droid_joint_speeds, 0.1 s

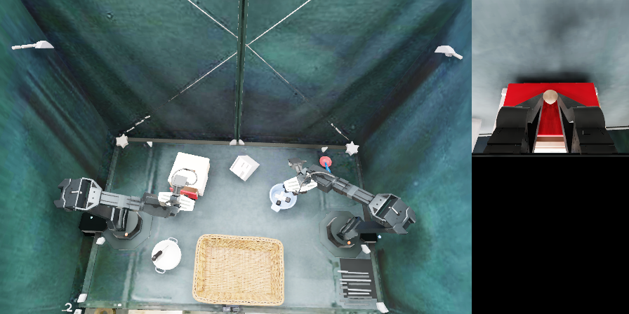R joints -45 -14 42 9 60 26, 151 -257 67, -7 13 -99, -28 95 15, 5. L joints 2 -16 54 42 51 -102, 118 230 45, 53 -12 -84, 21 98 -1, 16. Camera -281 14 1317, 43 -1 -90, 4 -100 2

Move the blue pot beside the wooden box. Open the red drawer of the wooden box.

[0.40, 0.36, -0.35, -0.03, -0.04, 0.22, 1.00, -0.21, -0.03, 0.03, -0.04, 0.11, -0.15, 1.00]
